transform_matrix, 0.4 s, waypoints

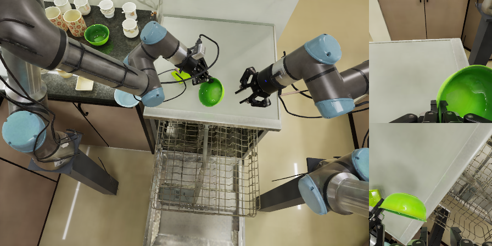R 206 -146 217, 6 44 -90, -82 -50 -30, 32. L 323 -40 127, -1 -68 -73, -100 4 -2, 6. Camera -240 19 940, 41 2 -91, 10 -99 2
right matrix: 0.575 -0.816 0.059 0.206 -0.750 -0.496 0.438 -0.146 -0.329 -0.296 -0.897 0.217; gripper: 0.032
left matrix: -0.045 -0.999 -0.009 0.323 -0.729 0.038 -0.684 -0.040 0.683 -0.024 -0.730 0.127; gripper: 0.006

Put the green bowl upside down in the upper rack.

right matrix: 0.764 -0.645 -0.026 0.188 -0.580 -0.704 0.409 -0.094 -0.282 -0.297 -0.912 0.183
left matrix: 0.024 -0.999 -0.021 0.301 -0.672 -0.001 -0.740 -0.054 0.740 0.032 -0.672 0.135; gripper: 0.000
